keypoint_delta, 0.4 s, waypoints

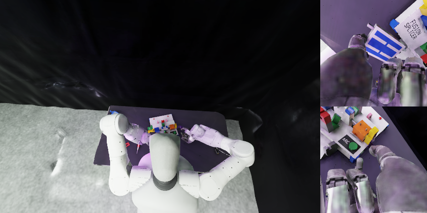R 216 1201 504, -66 45 61, 0 -81 59, 25, tips -39 -78 198, -35 -109 196, -18 -75 99, 1 -78 91, 19 -87 80. L -21 1212 409, -10 97 22, 96 4 27, 71, tips -53 58 200, -54 143 200, -17 75 101, 3 76 93, 21 82 84. Camera 1324, 2 85 53, 100 -2 0

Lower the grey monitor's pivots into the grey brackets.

R504487509516518499486504484t500499500i500500500 L605514521506500485516501522t500500500
